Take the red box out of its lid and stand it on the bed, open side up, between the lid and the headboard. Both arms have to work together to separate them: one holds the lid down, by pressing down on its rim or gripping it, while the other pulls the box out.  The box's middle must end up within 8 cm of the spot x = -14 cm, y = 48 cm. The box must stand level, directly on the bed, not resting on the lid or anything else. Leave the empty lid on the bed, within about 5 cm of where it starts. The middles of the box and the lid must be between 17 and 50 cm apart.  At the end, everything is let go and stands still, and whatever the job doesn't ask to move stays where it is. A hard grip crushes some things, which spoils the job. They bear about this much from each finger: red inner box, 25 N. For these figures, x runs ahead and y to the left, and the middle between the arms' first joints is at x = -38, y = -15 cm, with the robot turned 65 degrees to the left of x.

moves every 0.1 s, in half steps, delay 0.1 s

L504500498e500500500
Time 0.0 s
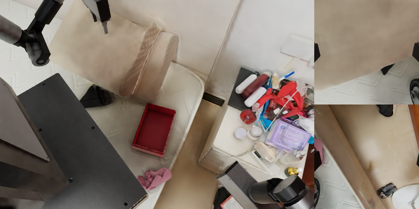C564 R551675257500600501562501422082e510662210 L436676429497600497560499420082e381657395

L515506491498498499500e502500501
L534510483500498497500e503498502
L548512475501498496500e506496505
L563514466499496494500e508494506
L572518455498494493500e512492507
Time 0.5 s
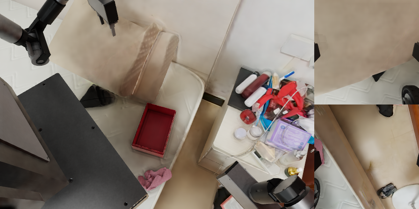C564 R551674257500600501562501422082e510662210 L446677424502600498562497422082e382656396

L580520441496492492500e512492507
L584522429493490492500e515490510
L583526418492490494500e517488511
L577530406489488494500e517488511
L572534394488486496500e518488509
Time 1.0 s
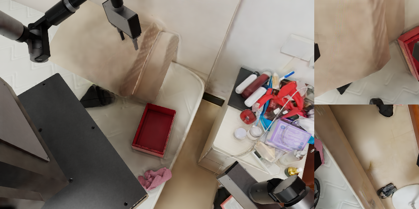C564 R551674257500600501562501422082e510662210 L470682406512599493569487429082e387653398

L561538388486486499500e518488509
L550542382483484502500e518486509
L539544380483482505500e519486508
L525546385482482506500e518488506
L511548389483480509500e515488507
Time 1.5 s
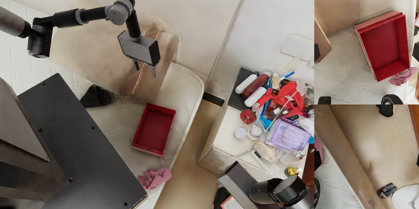C564 R551674257500600501562501422082e510662210 L486691374515597480580476445082e392649401

L500548398486480512500e513490506
L493548405487482513500e515490504
L489546414486482514500e513490503
L483542428489482514500e510492503
L480536441491484511500e506494502
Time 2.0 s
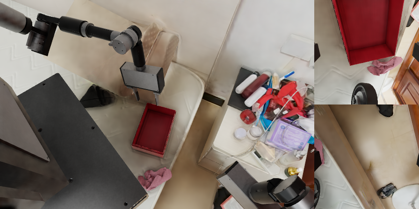C564 R551674257500600501562501422082e510662210 L487703348510594468591478465082e396646403

L482530455493488509500e504496501
L485524468495492509500e506498499
L488514483498496506500e504498498
L493508492e501500498
L496506499
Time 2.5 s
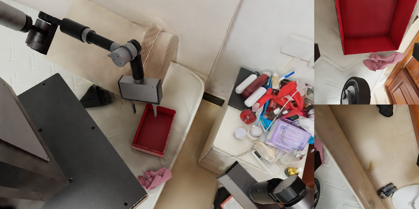C564 R551674257500600501562501422082e510662210 L484708338507593464595483475082e397644403

L496504499
L496502499
L497502500
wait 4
R487506523500494503460 L496506499500500500460
R471512546503490505460 L492512501500500500460
R456520572504484508460 L488518503500500500473e476534469
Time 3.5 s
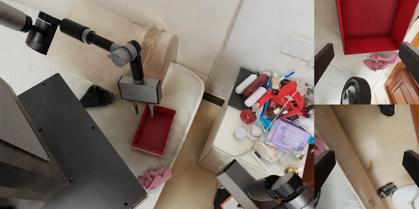C564 R549676260498600501564502423052e509662212 L483709338507593464595483475052e397645403

R444526590504480511460 L488522503500500500484e471544456
R439530600506478512474 L486526499499498502494
R443532595507478511491 L486524499
R441538594507476511500 L489524501e476532463
R441542594504476511500 L489526501e473538450
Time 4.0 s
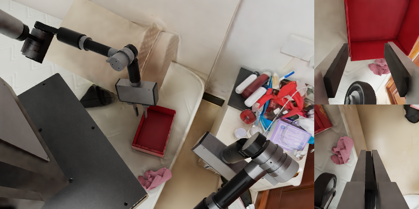C564 R535684284488599505577512437000e502663225 L480715340507593465595484475031e391652398

R444546590504478511500 L490526500
R443548588506478512500 L490526500
R445556582506478512500 L492528501e482522468
R448562581504478511500 L492528501e481524459
R449570577504478511500 L494526495
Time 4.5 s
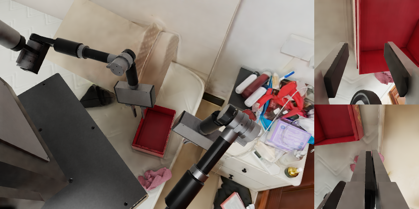C564 R520698308477597506586523455000e495662235 L477723341506594466595484475031e386658390

R454576571504480511500 L496528499
R466560549504484508500 L497520500
R477544533502488507500 L497514500e491512475
R489522514499494504500 L500508500e494510475
R496506502
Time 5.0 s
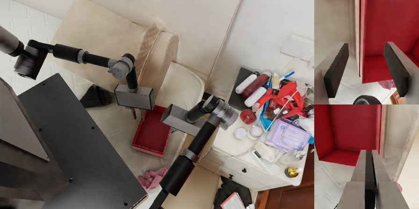C564 R511713322469595505590531469000e492660242 L476728341507594465595484475031e384661385

hold
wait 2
R504522498 L500502500
R508544496 L500506500
R507556495 L500508500
R508562496 L500512500
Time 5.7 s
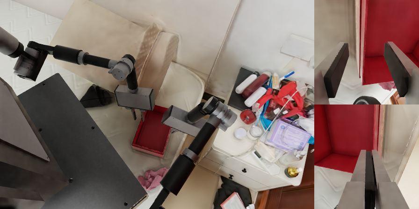C564 R512719323468595505590532470000e492659242 L476729341507593465596484475031e384661384

R504564495 L500512500e495508481
R502566494 L500512500e495508478
R500552497 L500512497
R500536497 L498512499
R492524501 L498512499
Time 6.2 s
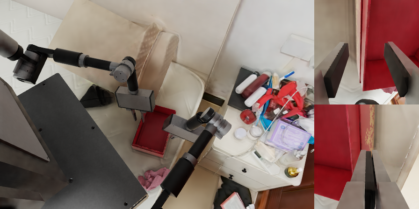C564 R513735322468595505590532470000e492660241 L477732341506593465596484475031e383662381

R486518504 L500512500
R481512505e498504493 L500514500
R479506507e496504492 L500514500
R488508503 L500512500
R496512499 L500512500
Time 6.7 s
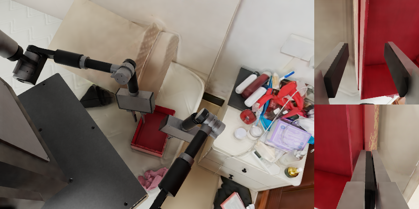C564 R509738323469595505590531470000e492660241 L477735341506593465596484475031e383662380

R498512499 L500510500
R500510500 L498508499
R500506500 L500504500
L499500502
hold
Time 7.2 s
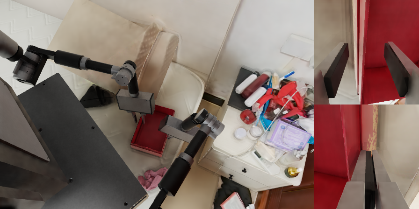C564 R509740324468595505590532470000e492660242 L476737341506593465596484475031e383662380

hold
L497500500500500500475
R498504499 L494500501500502500475
R498504499 L497500500500502500495
R501504498
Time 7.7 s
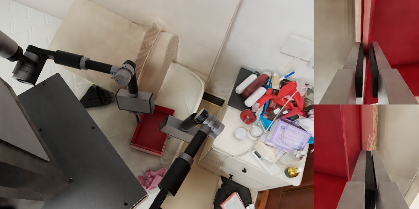C564 R509740324468595505590532470000e492660242 L476737341506593465595484475005e383662380

R501504498
R498504499
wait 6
R498504499
R498504499
R500504497
hold
hold
L500492500
L500482500
L500466500
L500456500
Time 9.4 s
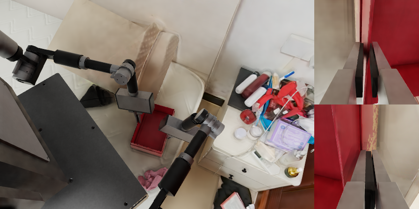C564 R509740324468595505590532471000e492660242 L476734341506594465595485474004e383662380

L502452501
L502450501
L502460501
L503468500
L501482498
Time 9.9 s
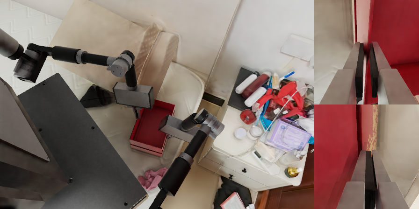C564 R509740324468595505590532471000e492660242 L476722341506593465595484474004e384662382

hold
hold
hold
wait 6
R523482487 L500488500
R547462476 L500478500
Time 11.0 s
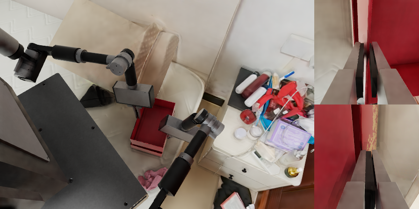C564 R509740323468595505590532470000e493660241 L476721341506593465595484474004e385661382

R576454458 L523478516
R596450443 L544484532
R594456437 L573488540500480500500
R585458435 L593490541500462500500
R549476465e523500475 L555494524500478500500e530482511
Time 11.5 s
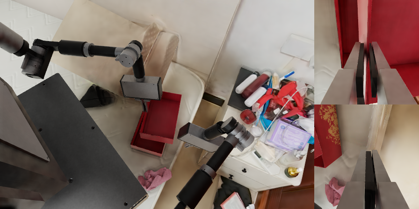C564 R529729310468595504590532470000e502660234 L487717347509593465598485484004e391658384

R515496491e505500491 L512498504e509484530
R513494490 L545498518500470500500
R513494490e505500491 L545498520500468500500e515490507
R505498497e501502496 L512498504500492500500e504488524
R513494490 L543500519500470500500
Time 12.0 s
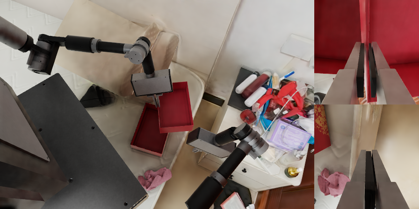C564 R535726305468595504590532470000e506660231 L498715351516593467599484504003e397654386

R513494490e505500491 L545500520501470498500e518488504
R505498497e501502496 L512498504500494500500e507486523
L537500521500468500500
Re498502496 L537500524502468501500e513490503
Re498502496 L505502509502494501500e507486523
